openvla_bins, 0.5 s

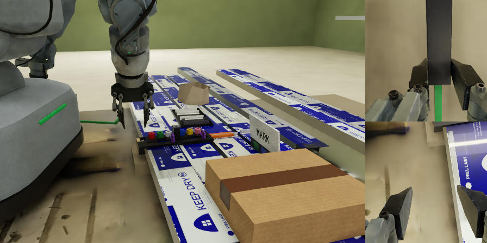R -118 8 689, -7 75 66, 98 -6 16, 48. L -621 -21 1211, -19 92 35, 10 -34 94, 22. Camera 448, 0 -94 -34

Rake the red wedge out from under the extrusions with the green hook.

128 128 128 128 128 128 120 164 146 140 128 123 132 0
